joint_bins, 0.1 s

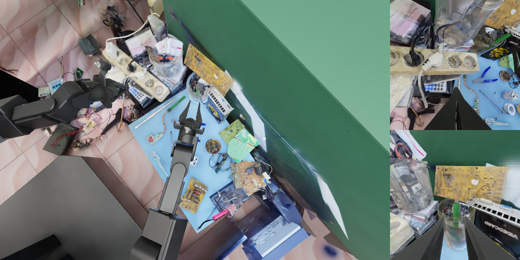R joints -41 2 43 -52 -31 4 -4, 644 52 180, 82 58 -3, 57 -82 -6, 29. L joints 25 -36 -30 106 55 40 -52, 507 246 197, 72 -18 -67, 5 -95 31, 0. Camera 505 -105 933, 11 12 -99, 74 -67 0

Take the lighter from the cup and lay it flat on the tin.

126 126 128 132 128 129 126 76 128 128 128 128 128 128 128 0
